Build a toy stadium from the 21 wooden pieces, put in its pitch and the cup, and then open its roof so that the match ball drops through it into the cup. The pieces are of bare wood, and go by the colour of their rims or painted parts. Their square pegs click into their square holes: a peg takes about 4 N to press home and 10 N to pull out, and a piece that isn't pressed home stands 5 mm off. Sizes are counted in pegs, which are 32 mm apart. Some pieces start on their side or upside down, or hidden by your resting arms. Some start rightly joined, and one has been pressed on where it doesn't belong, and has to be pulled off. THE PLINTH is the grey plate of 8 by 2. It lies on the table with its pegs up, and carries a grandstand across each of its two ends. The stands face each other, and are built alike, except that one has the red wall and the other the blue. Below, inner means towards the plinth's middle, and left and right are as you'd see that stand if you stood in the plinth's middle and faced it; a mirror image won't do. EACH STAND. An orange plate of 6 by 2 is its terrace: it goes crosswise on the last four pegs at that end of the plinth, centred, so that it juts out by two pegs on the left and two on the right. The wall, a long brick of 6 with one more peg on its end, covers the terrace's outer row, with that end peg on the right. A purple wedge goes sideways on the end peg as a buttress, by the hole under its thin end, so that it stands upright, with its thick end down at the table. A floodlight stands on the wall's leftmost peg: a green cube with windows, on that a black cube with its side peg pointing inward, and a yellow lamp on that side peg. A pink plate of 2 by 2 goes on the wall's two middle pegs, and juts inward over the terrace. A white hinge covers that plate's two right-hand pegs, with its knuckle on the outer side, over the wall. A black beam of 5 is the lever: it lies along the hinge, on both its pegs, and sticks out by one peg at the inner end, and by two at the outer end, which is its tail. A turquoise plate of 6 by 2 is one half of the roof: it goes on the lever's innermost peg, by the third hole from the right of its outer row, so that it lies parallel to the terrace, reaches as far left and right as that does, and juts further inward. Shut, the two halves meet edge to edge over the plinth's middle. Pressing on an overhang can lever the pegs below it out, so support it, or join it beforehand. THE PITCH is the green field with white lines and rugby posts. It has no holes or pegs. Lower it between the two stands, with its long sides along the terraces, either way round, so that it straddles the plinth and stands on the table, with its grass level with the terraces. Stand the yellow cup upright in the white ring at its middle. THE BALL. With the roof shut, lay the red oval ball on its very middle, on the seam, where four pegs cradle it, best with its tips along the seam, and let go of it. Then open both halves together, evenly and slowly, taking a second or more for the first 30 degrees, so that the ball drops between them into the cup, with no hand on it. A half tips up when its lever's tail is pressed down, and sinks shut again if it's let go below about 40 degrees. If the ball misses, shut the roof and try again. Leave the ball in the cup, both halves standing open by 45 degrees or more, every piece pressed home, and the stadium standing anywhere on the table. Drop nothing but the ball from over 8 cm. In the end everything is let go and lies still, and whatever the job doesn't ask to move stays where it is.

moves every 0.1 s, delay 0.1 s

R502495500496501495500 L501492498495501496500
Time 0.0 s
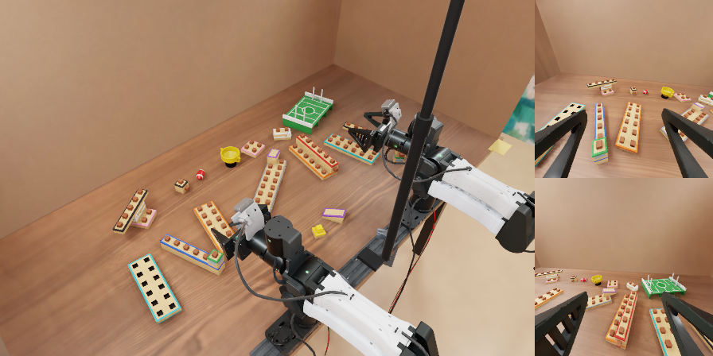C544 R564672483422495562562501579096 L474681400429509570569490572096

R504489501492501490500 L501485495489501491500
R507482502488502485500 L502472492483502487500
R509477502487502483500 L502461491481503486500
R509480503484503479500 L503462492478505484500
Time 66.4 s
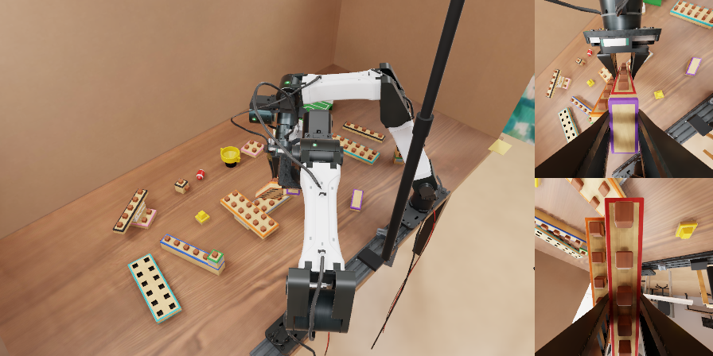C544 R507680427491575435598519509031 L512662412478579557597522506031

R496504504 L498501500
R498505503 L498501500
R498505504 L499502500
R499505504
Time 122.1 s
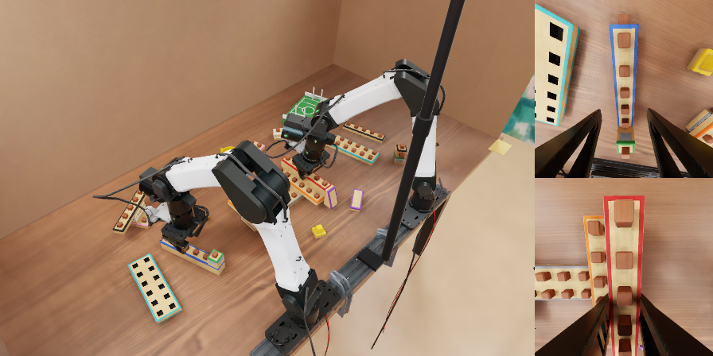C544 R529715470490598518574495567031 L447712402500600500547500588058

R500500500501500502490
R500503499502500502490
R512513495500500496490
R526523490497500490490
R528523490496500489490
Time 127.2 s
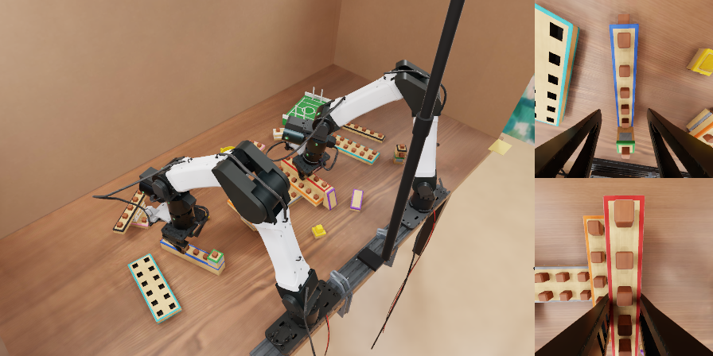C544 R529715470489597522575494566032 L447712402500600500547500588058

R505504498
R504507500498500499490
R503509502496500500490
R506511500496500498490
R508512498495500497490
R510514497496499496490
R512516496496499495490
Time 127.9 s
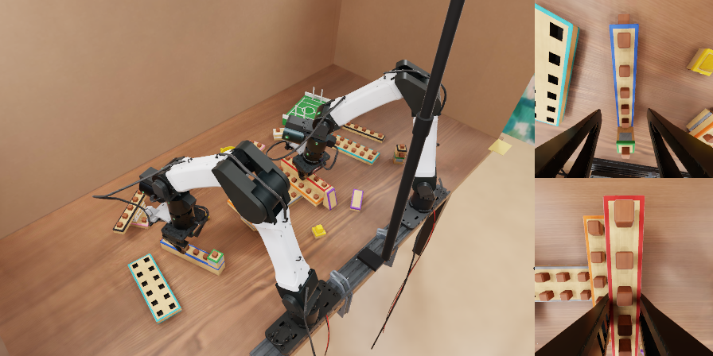C544 R529715471489597521575495566032 L447712402500600500547500588058

R515518495496500493490
R518520494495500492490
R521521493495500491490
R524522492494499489490
R536531487493499484490
R548539481492499480490
R559546479490499476490
R569552478488499473490
R568551478486500471490
R567550478484500468490
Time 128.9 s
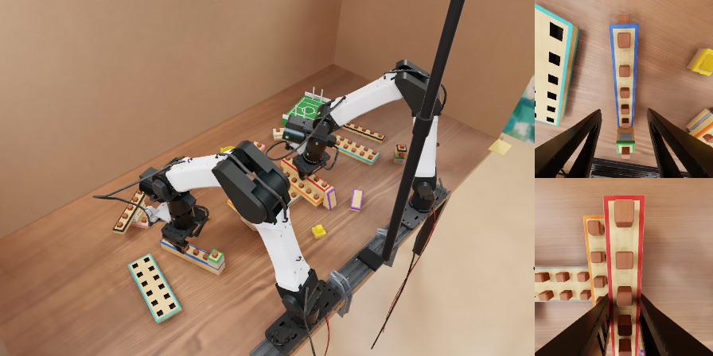C544 R529715471488597520575495566032 L447712402500600500547500588058

R565547478487499469490
R564547476490499469490
R547534484493499480490
R530522492496500490490
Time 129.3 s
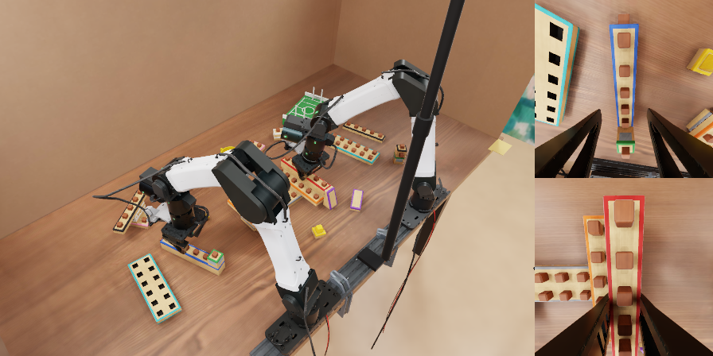C544 R529716471490598519575495566032 L447712402500600500547500588058

R513510497498500497490
R496499502501500504490
R498502500
R501503500
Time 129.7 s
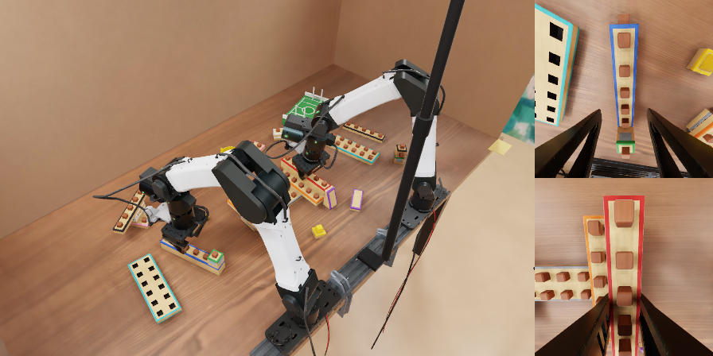C544 R529715471490598519575495566032 L447712402500600500547500588058

R501503500
R501503500
R501503500
R501503500
R501503500
R501503500
R501503500
R501503500
R501503500
R501503500
R501503500
R501503500
R501503500
R503507499500500499490
R505512499499500497490
R508515498499500496490
R511518497498500495490
R515521496498500493490
R519525494497500491490
R521527493497500490490
R524529493496500489490
R526526492496500488490
R527523492496500488490
R539532486494500483490
R552542480493499477490
R564549476492499473490
R575556474492499470490
R575556476489500470490
R574553478486501470490
R572551478484501466490
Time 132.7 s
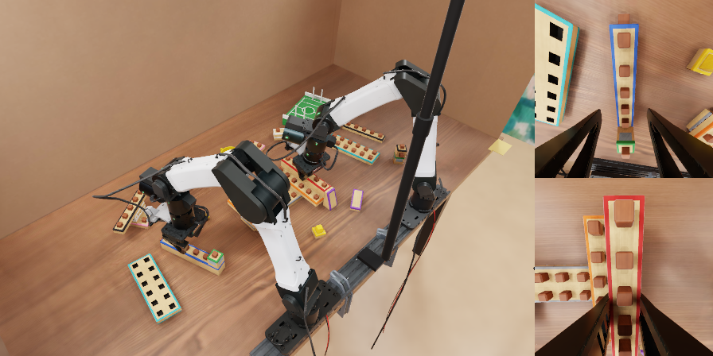C544 R529716470489597520575495566032 L447712402500600500547500588058

R571551478483500463490
R570550476485500464490
R570549475488499466490
R570549475490499470490
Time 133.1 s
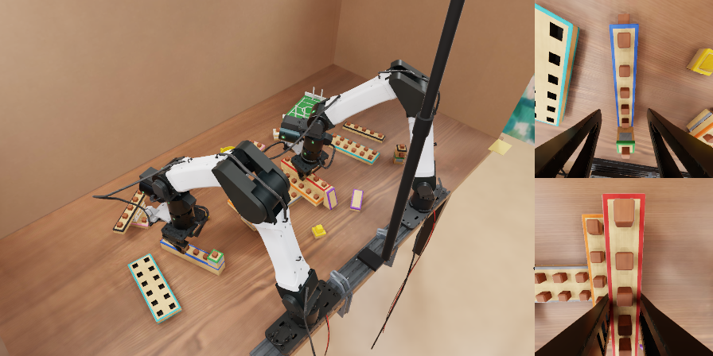C544 R529716471494598517575493566032 L447712402500600500547500588058

R571549475491499472490
R552536484494500481490
R532523492496500491490
R512509499499500498490
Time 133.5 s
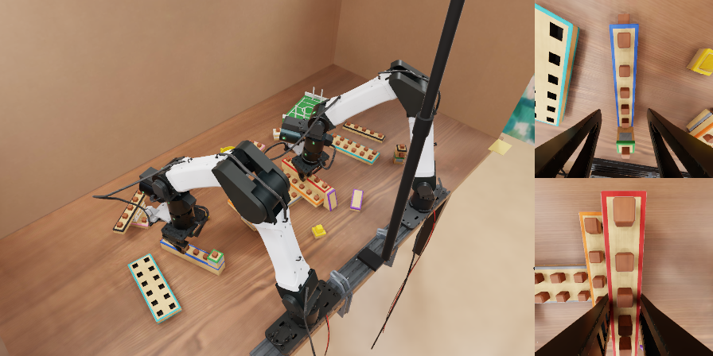C544 R530716470493598517575494566032 L447712402500600500547500588058

R492494505503500506490
R494496504503500505490
R497497504503500503490
R497497504503500503490
R497497504503500503490
R497497504503500503490
R497497504503500503490
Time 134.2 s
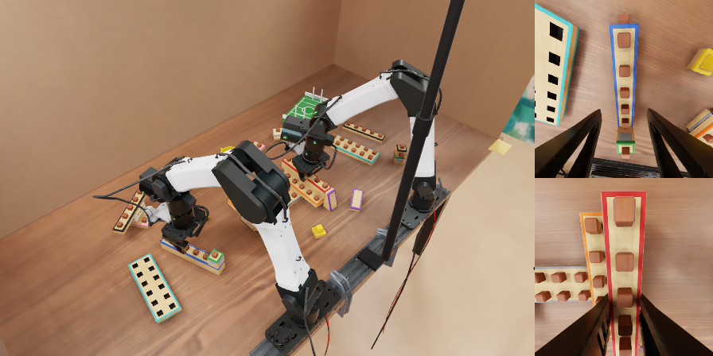C544 R530716470492598517575495566032 L447712402500600500547500588058

R498497504503500503490
R498497503502500502490
R499497503
R499497503
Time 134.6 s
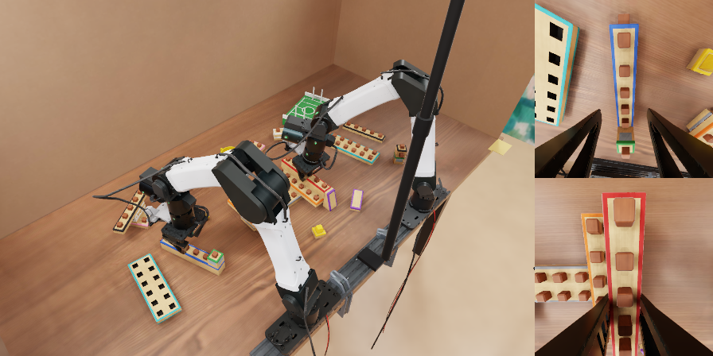C544 R529717471490598517575496566032 L447712402500600500547500588059

R499497503
R499497502
R499497502
R499497502
R499497502
R499497502
R499497502
R499498502
R500498501
hold
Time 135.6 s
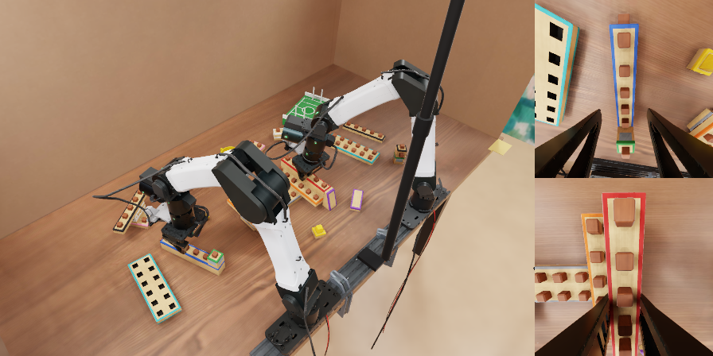C544 R529716471490598518575495566032 L447712402500600500547500588059

hold
hold
hold
hold
R500500499500500500521 L498487504502500502500
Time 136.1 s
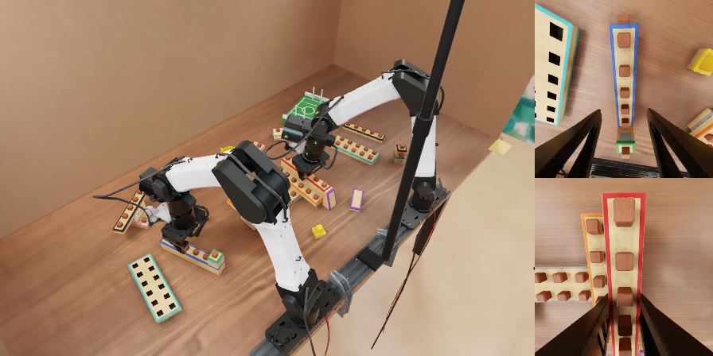C544 R529716471490598519575495566032 L447712402500600500547500588059

R500500499500500500522 L495475507504500503500
R499500498499500500514 L496488505503500502500
R499503494496499500500 L497504503502500502500
R498488490496498502500 L500507501
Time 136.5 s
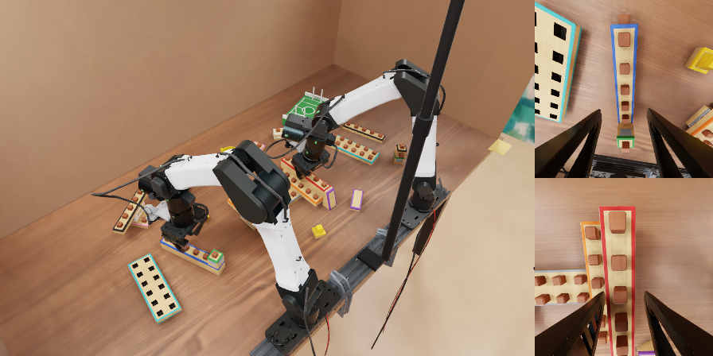C544 R529715473490597523576493565051 L447711402500600499547500588059

R498471487497498503500 L502506499
R504454483497496503500 L502504499
R509446480497494504500 L502503500
R532461474496488501500 L502503500
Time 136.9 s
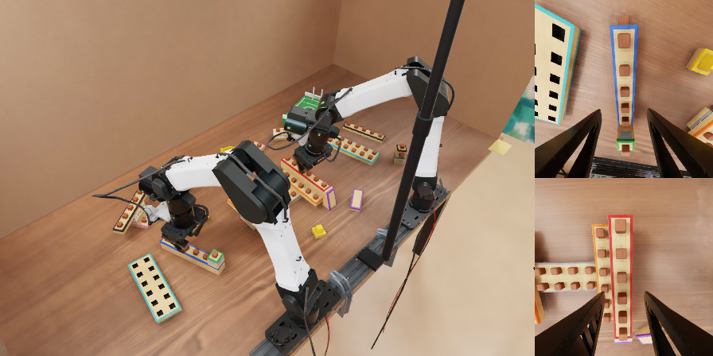C544 R531705471488597522575494566051 L447712402500600500547500588059

R552477469496481499500 L501503500
R567498465496474497540 L501502500
R571512464496469496540
R566526466497466496519
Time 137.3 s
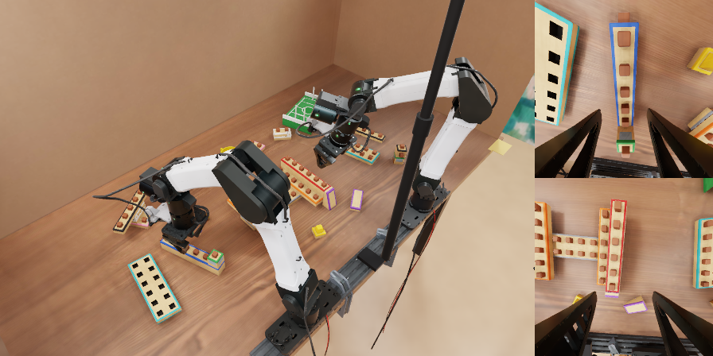C544 R546693464480596520565498576082 L447712402500600500547500588059

R562535467498465497500
R551545471498468496500
R539549475498471497500
R522546482497479496500
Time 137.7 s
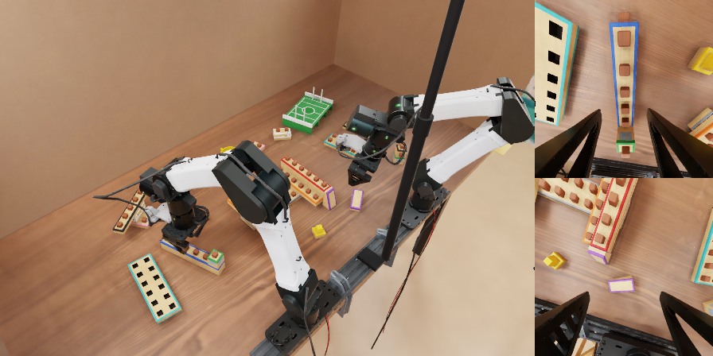C544 R565702457474595516542496591091 L447712402500600500547500588059

R513542487497485496500
R507529490496490496500
R510521491496493494500
R508514491496495494500
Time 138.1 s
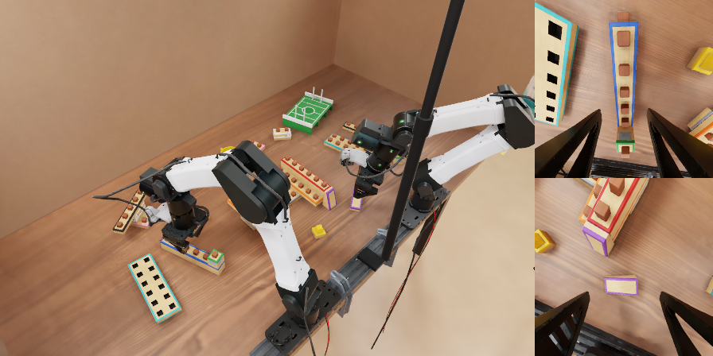C544 R568710455471595514531495595091 L447712402500600500547500588059

R507513491496495495500
R507513492496496495500
R507512492496496496500
R506510493497497496500
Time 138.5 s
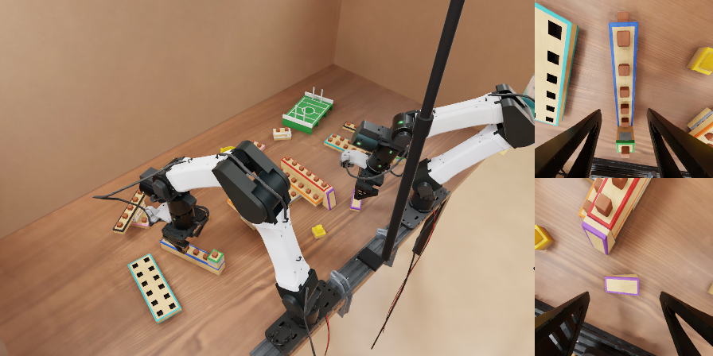C544 R568711455472595513529495595091 L447712402500600500547500588059

R504505495498498498500
R502503498
R501502498
hold
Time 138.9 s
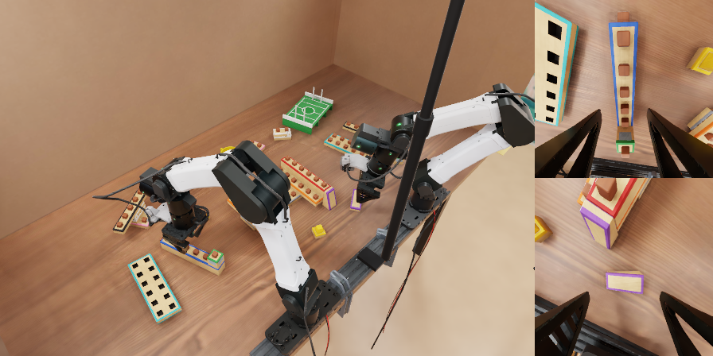C544 R570714454474596510527497596091 L447712402500600500547500588059

hold
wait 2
R499508501 L500509500
R498517502 L500517501
R500523502 L501524500
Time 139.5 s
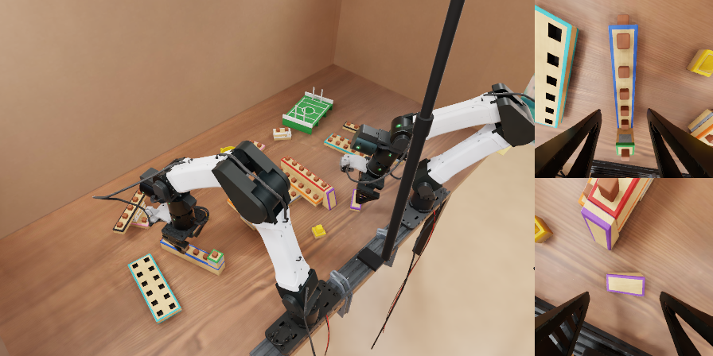C544 R569715454473596510526497596091 L447713403498600501547500588059

R501525501 L502528499
R501521501 L504529498498500497500
R502518501 L505526497498500497500
R501512501 L504519498499500497500
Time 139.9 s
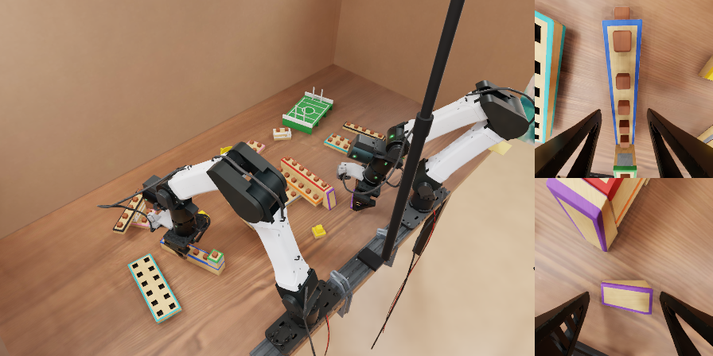C544 R568723454474596510526497596091 L447720403497600502547500588059

R501508501 L503515498
R501504501 L502511499
R501502501 L503509499
L503508499
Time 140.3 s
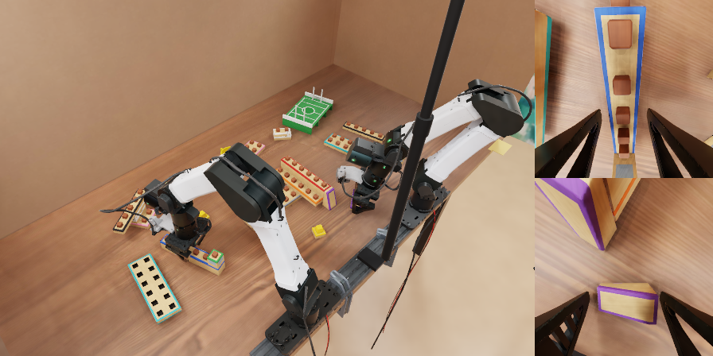C544 R568726454474596510526497596091 L447723403498600502547499588059

L502507499
L502507498
L502507498
L502506499
L501503500
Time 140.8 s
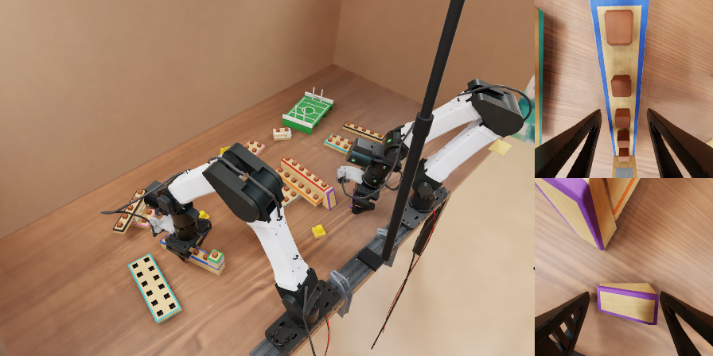C544 R568726454474596510526497596091 L447724403499600501547499588059

hold
hold
hold
hold
R500500501499500500460 L500500500499500500460
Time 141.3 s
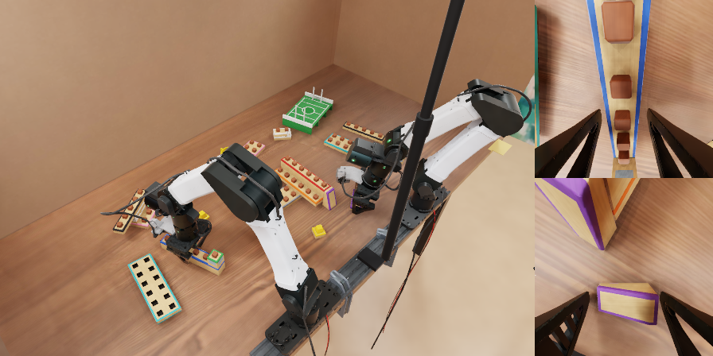C544 R568726454475596510526497596091 L448725403500600501547499588059

R500500500499500500460 L500500500500500500460
R500500500499500500480 L499500500500500500481
R499500500500500500489 L499499500500500500488
R499500500500500500489 L500499500500500500488
